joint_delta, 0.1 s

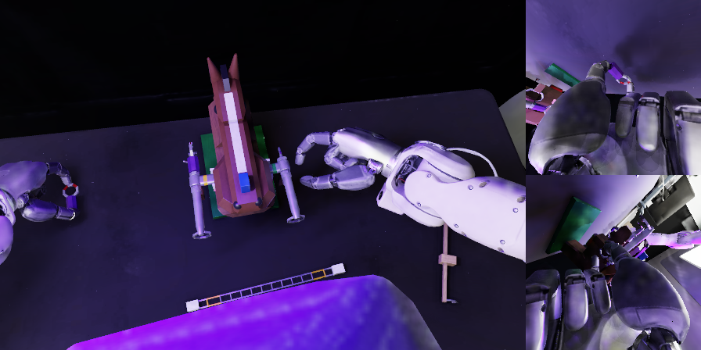R joints 73 -51 -9 81 -63 -13 19, 487 -101 122, -4 82 -58, -100 -5 0, 25, tips -48 -75 194, -45 -110 198, -27 -77 97, -7 -80 92, 12 -87 82. L joints 99 -53 -47 74 -66 -13 -3, 521 336 47, 3 -25 -97, 95 31 -5, 55, tips -52 61 191, -53 132 198, -27 81 96, -7 82 90, 12 88 79. Camera 173 13 798, 42 -6 -91, -13 -99 0

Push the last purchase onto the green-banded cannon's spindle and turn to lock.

R500500500500500500500502t500499500 L576459494560482551478488t500500500m500500500
